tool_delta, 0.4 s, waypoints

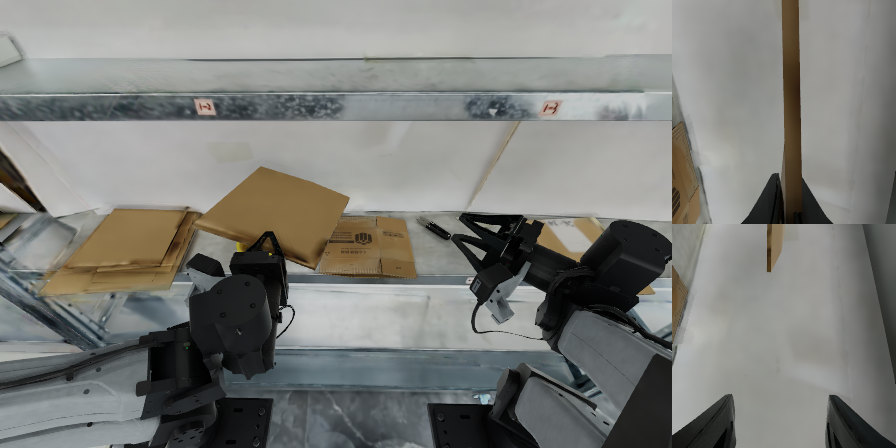R 201 338 323, -76 1 65, -3 -100 -3, 46. L -113 345 313, -5 2 100, 4 -100 2, 6. Camera 547, -1 70 71, 100 1 0

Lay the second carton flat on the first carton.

R533514534499514506501 L449521487498488497494
